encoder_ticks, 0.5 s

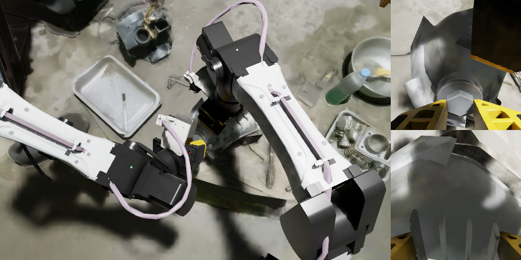R joints 55 129 118 -80 1 -22, 253 27 462, 0 -1 -100, 98 -22 0, 65. L joints -83 87 41 -21 -49 -84, 162 54 447, 79 -16 -59, 4 -95 32, 21. Camera 39 -24 1064, 23 14 -96, 52 -85 0
2672,3518,3395,1141,2057,1796,65,1102,3042,2516,1813,1487,1095,21

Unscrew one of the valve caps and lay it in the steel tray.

2672,3518,3395,1141,2057,1796,24,1077,3007,2507,1763,1468,987,0
